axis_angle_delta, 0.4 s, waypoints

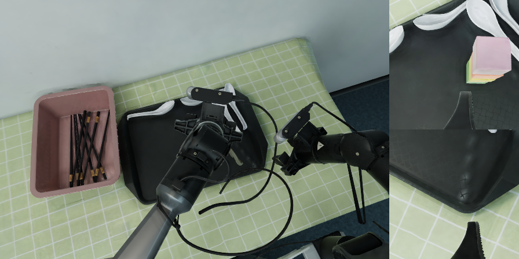R 262 -263 132, 36 19 -92, 43 -90 -2, 59. L 375 -100 188, 48 -28 -83, -53 -85 -1, 59. Camera 154 21 758, 36 -13 -92, -35 -94 0

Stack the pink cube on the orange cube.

done
